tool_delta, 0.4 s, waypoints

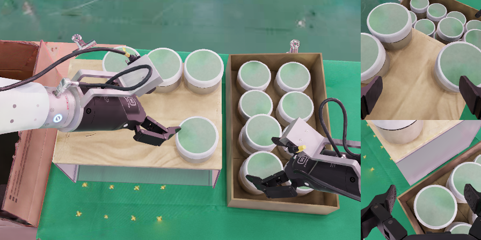R 164 775 239, -57 74 36, 59 6 81, 96. L -27 702 318, 59 74 32, 49 -1 -87, 96. Camera 969, 0 92 39, 100 0 0

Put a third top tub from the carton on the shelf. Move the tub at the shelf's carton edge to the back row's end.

R447515521497515495501 L502566519489504513500
